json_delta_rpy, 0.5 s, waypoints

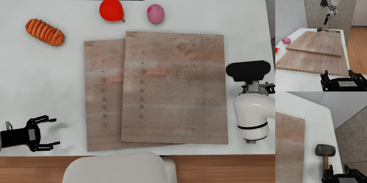R 329 -417 114, 38 -50 -78, -10 -86 50, 37. L 197 208 124, 17 -84 -52, -98 -20 0, 63. Camera 144 -11 881, 22 -3 -98, -2 -100 3

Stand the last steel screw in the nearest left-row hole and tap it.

{"done": true}
